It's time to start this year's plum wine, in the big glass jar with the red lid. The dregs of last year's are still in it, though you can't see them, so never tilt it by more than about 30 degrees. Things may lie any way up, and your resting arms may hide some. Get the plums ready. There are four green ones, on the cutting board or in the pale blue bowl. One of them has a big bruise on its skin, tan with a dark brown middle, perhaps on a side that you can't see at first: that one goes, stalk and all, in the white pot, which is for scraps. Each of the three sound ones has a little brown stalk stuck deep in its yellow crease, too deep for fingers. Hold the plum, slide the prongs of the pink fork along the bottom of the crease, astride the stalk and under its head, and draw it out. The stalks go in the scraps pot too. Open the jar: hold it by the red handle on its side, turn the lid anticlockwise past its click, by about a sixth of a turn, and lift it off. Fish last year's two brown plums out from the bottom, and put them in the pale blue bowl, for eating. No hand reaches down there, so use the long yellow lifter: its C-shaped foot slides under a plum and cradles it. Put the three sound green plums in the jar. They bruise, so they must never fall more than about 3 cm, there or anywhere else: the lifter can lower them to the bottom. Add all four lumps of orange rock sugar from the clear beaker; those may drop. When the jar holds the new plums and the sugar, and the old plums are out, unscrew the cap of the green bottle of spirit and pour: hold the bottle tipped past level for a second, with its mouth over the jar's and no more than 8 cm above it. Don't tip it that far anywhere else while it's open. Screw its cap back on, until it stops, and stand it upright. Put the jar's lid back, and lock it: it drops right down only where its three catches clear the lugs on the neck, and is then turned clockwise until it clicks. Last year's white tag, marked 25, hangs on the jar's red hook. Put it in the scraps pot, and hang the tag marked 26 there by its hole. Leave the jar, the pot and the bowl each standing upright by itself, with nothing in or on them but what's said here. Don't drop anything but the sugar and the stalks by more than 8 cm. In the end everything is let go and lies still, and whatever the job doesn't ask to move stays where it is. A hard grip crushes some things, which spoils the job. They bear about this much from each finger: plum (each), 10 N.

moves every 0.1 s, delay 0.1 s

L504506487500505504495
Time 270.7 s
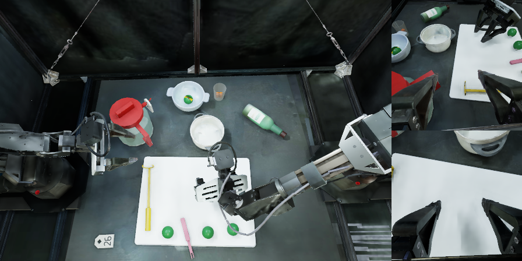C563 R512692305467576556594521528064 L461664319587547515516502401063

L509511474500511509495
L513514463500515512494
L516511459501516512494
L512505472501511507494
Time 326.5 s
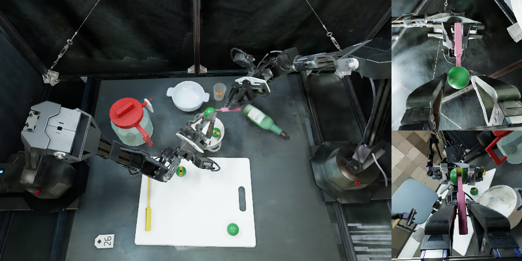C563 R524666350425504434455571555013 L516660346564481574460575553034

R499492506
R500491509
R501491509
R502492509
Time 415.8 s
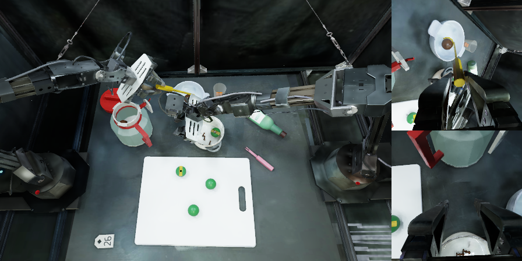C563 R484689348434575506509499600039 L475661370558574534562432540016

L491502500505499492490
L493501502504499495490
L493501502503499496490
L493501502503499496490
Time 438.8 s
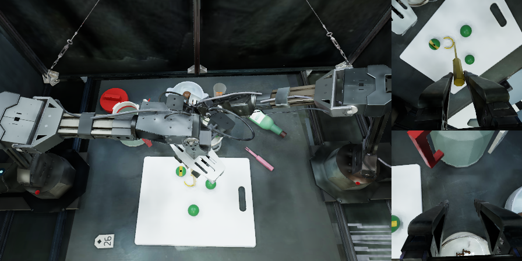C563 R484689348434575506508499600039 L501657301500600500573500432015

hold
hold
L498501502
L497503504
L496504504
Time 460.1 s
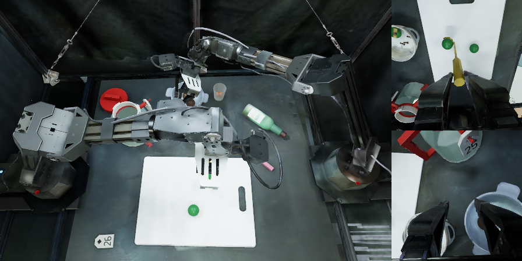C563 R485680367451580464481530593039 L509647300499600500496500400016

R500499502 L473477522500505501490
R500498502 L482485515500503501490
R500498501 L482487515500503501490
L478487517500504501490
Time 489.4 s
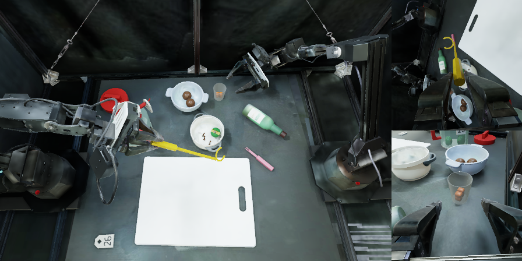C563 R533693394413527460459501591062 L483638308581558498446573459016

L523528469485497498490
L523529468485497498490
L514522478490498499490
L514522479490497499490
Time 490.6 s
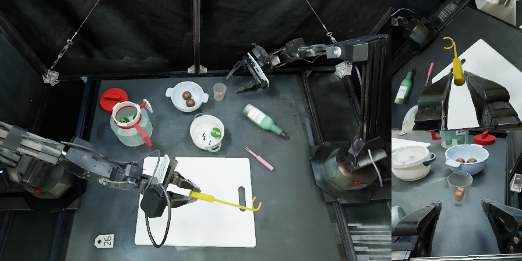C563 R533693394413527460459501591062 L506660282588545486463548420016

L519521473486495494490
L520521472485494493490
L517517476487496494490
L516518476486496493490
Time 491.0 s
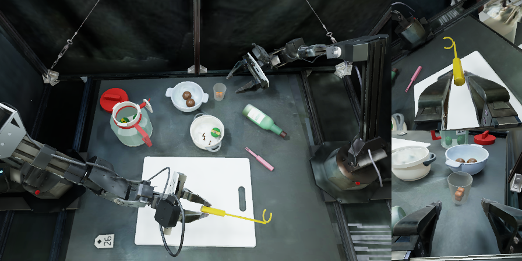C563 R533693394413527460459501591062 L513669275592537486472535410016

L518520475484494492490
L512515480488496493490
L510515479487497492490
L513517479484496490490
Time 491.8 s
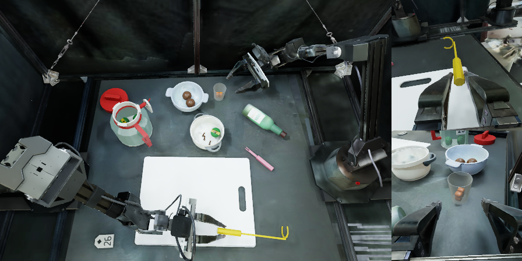C563 R533693394413527460459501591062 L524684264598514490489504401016

L500519494497501497490
L498519495
L498510496
L498502496
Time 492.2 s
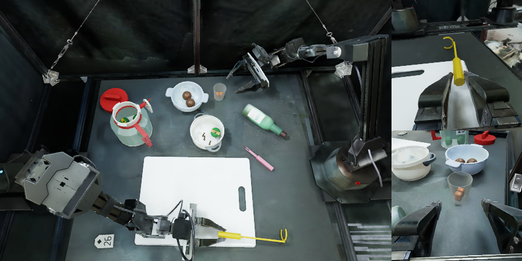C563 R533693394413527460459501591062 L525692263599511490490501400016

L498497496499501498522
L498497497500501499522
L498498496500501499517
L498498497
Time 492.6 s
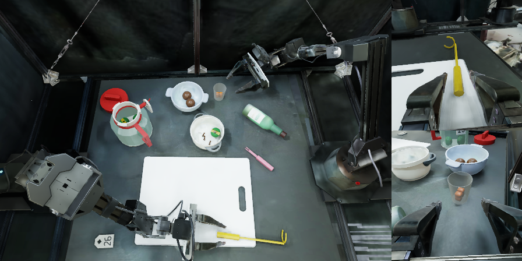C563 R533693394413527460459501591062 L525692263599510490490501401035

L498498497
L498499498
hold
L496491500
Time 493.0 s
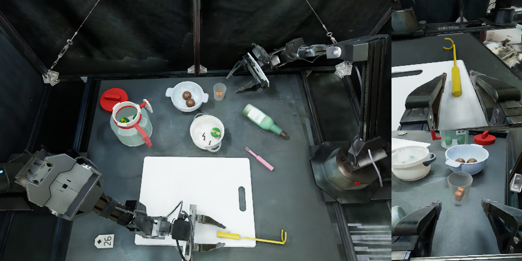C563 R533693394413527460459501591062 L525692262599510490489501401036

L492483501
L494483501
L494481501
L494482502
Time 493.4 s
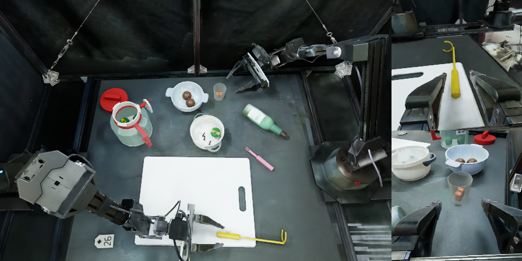C563 R533693394413527460459501591062 L523688262599510489489500401036

L494481502
L494484502
L496490501
L496491501
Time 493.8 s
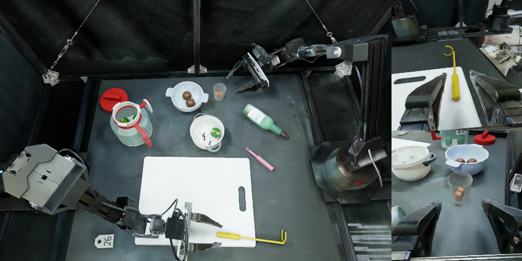C563 R533693394413527460459501591062 L521683262599510489489500401036

L496491502
L496490502
L496489501
L496490502
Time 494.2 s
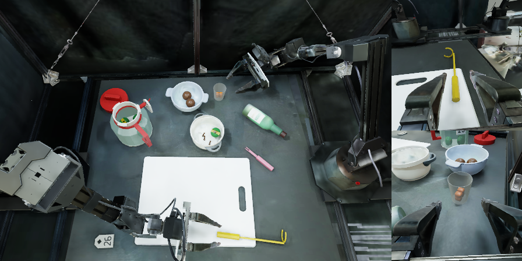C563 R533693394413527460459501591062 L520681262599510489489500401036

L497492502
L498495502
L499497501
L499498501
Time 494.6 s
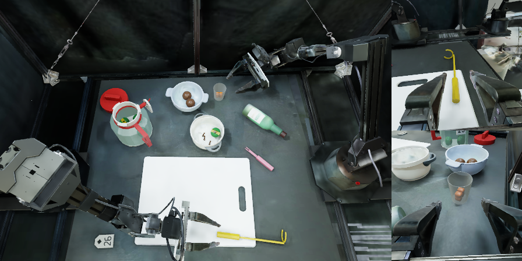C563 R533693394413527460459501591062 L520679262599510489489500401036

L499497501
L499497501
L499497501
L500499500
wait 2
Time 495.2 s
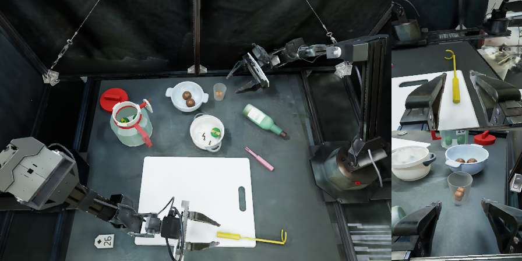C563 R533693394413527460459501591062 L519679262599510489489501401036

R493502496
R487505494
R482506492
R479508488
R480508488
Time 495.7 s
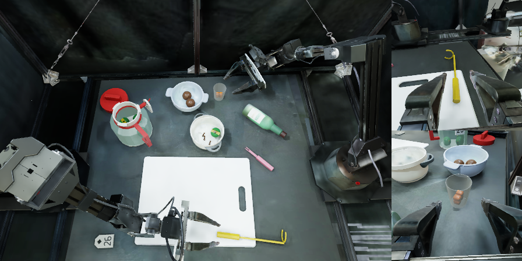C563 R529693393412528461459500591062 L519679262599510489489501401036

R480509489
R481509489
R481508489
R487506492
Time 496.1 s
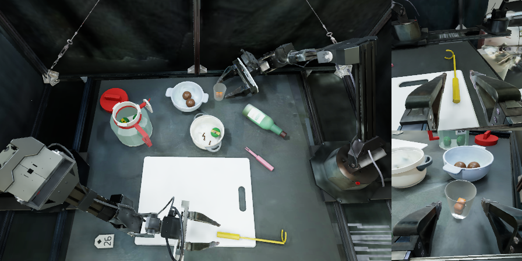C563 R523695390412528461459500591062 L519679262599510489489501401036

R493504495
R498503498
R500502500
R499502499500500499460
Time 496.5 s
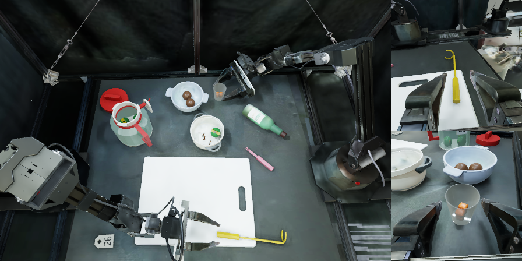C563 R521696388412528460459501591062 L519679262599510489489501401036

R499502499500500499460
R500501499500500500460
R499500499500500500460
R500500499500500500460
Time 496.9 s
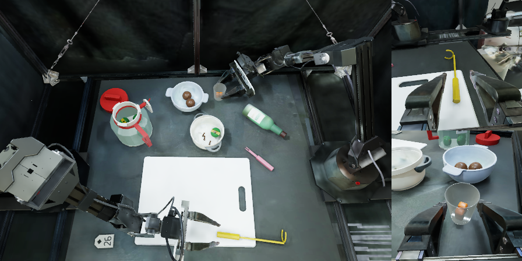C563 R521697388412528461459501591044 L519679262599510489489501401036

R500500499500500500460
R500488499
R500475498
R500460493504500499490
R501453488508501498490
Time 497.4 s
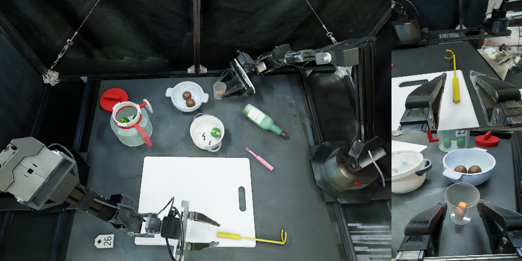C563 R520693388412528461459500591044 L519679262599510489489501401036

R494453480513503497490
R488455475517504496490
R477458472518503496490
R470460472518503496490
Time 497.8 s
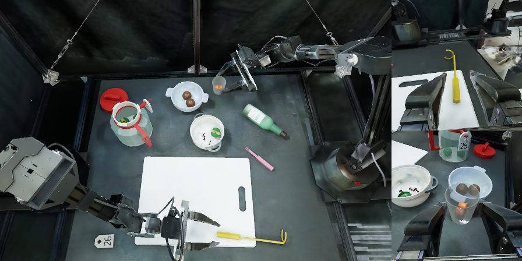C563 R518677382413538469462486592044 L519679262599510489489501401036

R467468477515503497490
R468474482513504497490
R470478486512504497490
R468479489511503498490
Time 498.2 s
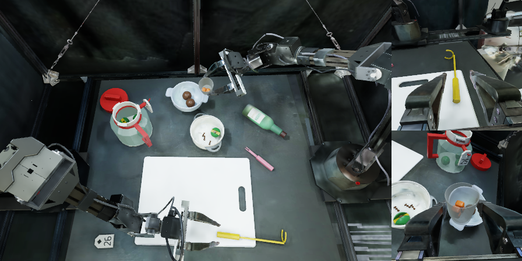C563 R506667374414546480464471589044 L519679262599510489489501401036

R464477491512503499490
R462477492512503499490
R474481497508502500490
R473482497508502500490
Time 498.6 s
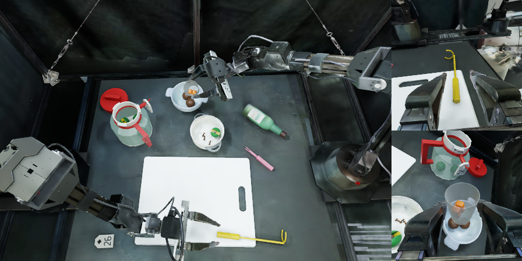C563 R495663369415551487464462585044 L519679262599510489489501401036

R468484500509503499490
R464485499510503499490
R460489495511502499490
R459490497511502499490
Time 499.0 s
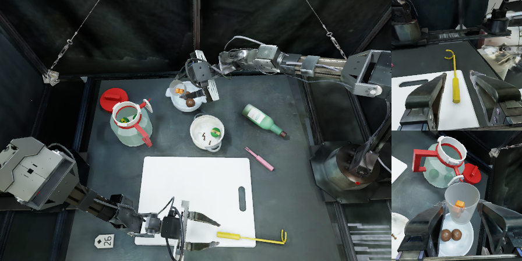C563 R484658367416553494465454582044 L519679262599510489489501401036

R460489499511503499490
R459490501512503499490
R458491501512502499490
R462492502512502499490
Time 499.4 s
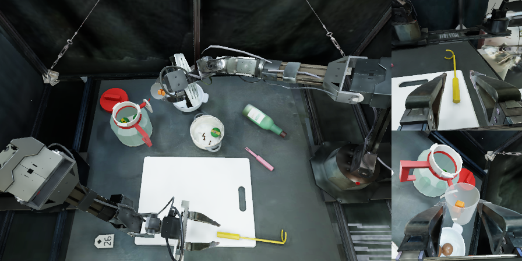C563 R471657364417556503466446577044 L519679262599510489489501401036

R463493504512502500490
R465494506512502500490
R468494506510502501490
R474492506508502501490
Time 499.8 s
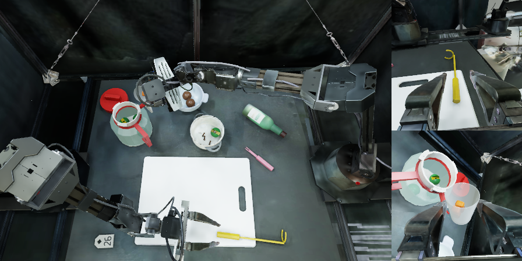C563 R459658364419558511466439571044 L519679262599510489489501401036

R479492505507501501490
R483491506507501502490
R485491506505501502490
R487490506504502502490
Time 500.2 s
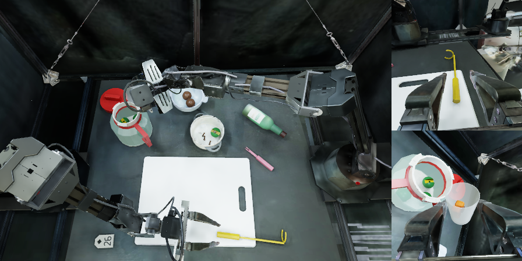C563 R452660364420558516465434566044 L519679262599510489489501401036

R489490505504502502490
R489490504504501503490
R489490504503501503490
R489488503503501503490
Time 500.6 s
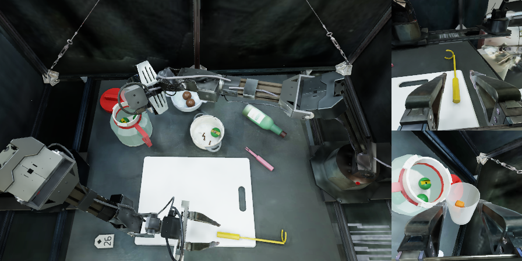C563 R449661365421558518465432564044 L519679262599510489489501401036

R492488503502501503490
R495488503502501503490
R497487503501501503490
R497486503501501503490
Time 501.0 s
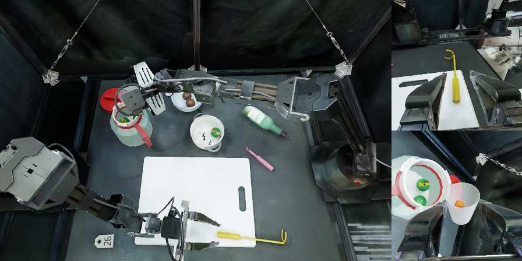C563 R448661365421558519465431563044 L519679262599510489489501401036

R497487503501501503490
R497487503501501503490
R498489502500501503490
R499493501
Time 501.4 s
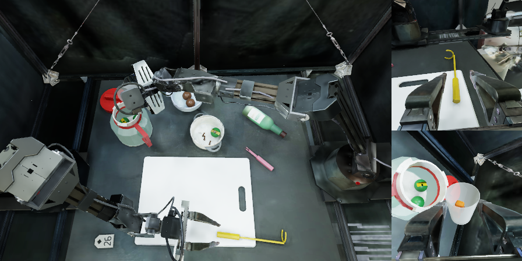C563 R447659366420557520466430563044 L519679262599510489489501401036

R499494501
R500495501
R500497501
R500497501
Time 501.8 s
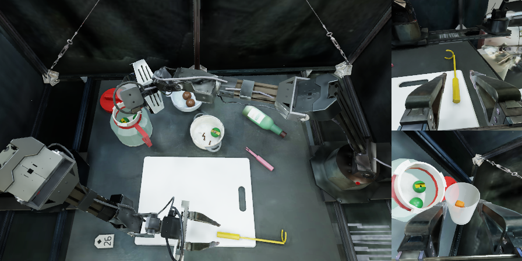C563 R447658366420556520467430563044 L519679262599510489489501401036

R501497501
R501498500
R501498501
R501497501
R501497501
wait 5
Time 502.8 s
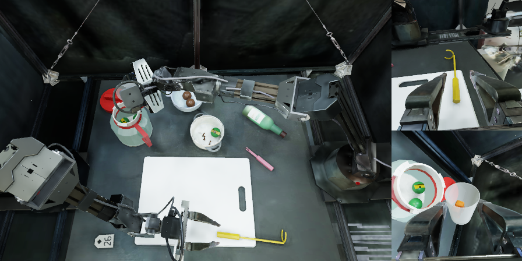C563 R447658366420556520467430563044 L519679262599510489489501401036

hold
R500501499508500497490
R500503499515500494490
R499504496520499492490
R497504493522498492490
R497505493523499492490
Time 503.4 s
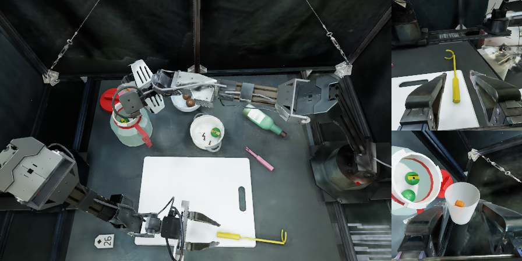C563 R447657367423556531464422551044 L519679262599510489489501401036

R497507495523499491490
R497512494523499490490
R497516495523499490490
R497515494523499490490
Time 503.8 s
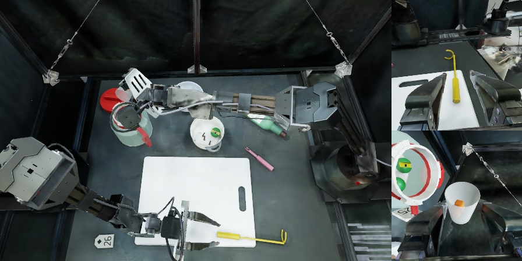C563 R447655365427551545458414529044 L519679262599510489489501401036

R497515494523500490490
R497514493523500489490
R496513492523500489490
R495510492523500490490
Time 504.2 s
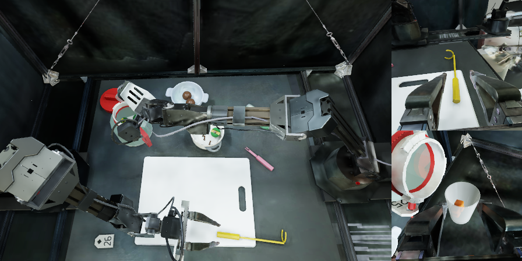C563 R447656363432544558450414506044 L519679262599510489489501401036

R495509492523500491490
R496509492523499491490
R496507491523499491490
R495507491523500491490
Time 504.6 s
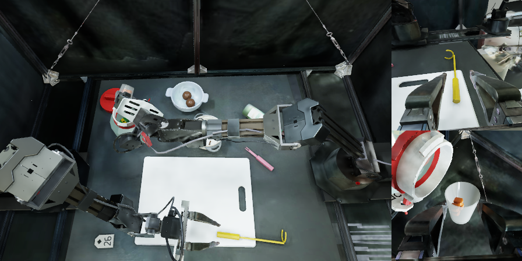C563 R446655361435533568442420484044 L519679262599510489489501401036

R495508491523500491490
R496508492516500493490
R496508492517500493490
R497507493520500492490
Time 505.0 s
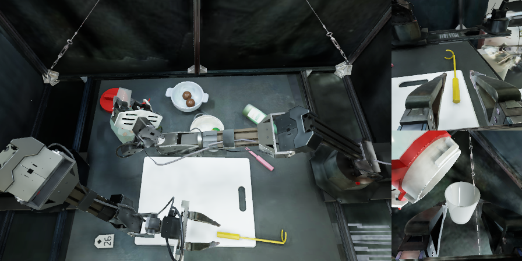C563 R444655358437522574437429468044 L519679262599510489489501401036

R497507494515500493490
R497507495509499496490
R498507497504499497490
R499508499503500497490
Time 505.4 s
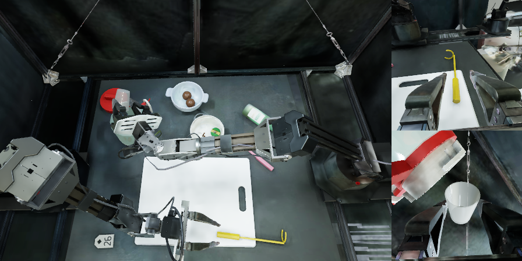C563 R444655356438515577435436459044 L519679262599510489489501401036

R499508499503500498490
R499508499503500498490
R499506498
R499504498
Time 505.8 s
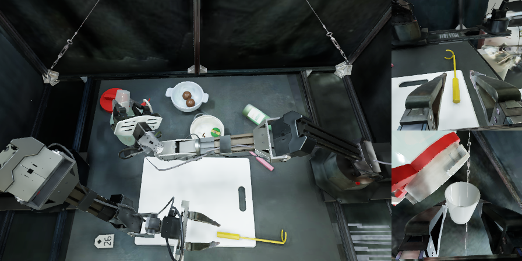C563 R444656356438515577434438458044 L519679262599510489489501401036

R499501498
hold
hold
hold
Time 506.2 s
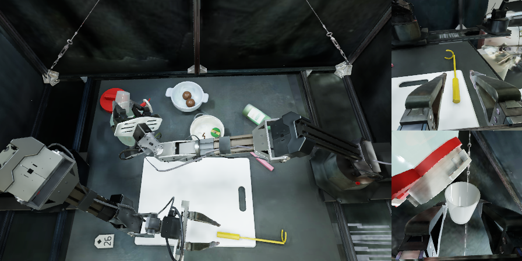C563 R444657356438514577434439457044 L519679262599510489489501401036

hold
R501501503492500502490
R502501505485500505490
R503499509480501508490
R505492512478501510490
R506493513477501509490
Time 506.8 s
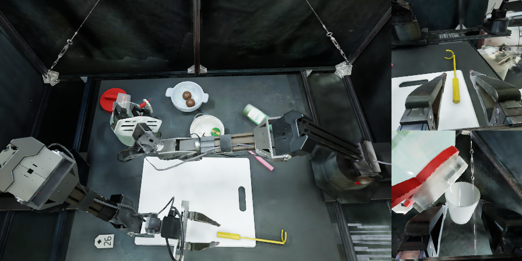C563 R443659356436524573436430468044 L519679262599510489489501401036

R507493514477501509490
R507493513477502509490
R506494513476502509490
R506494512476501509490
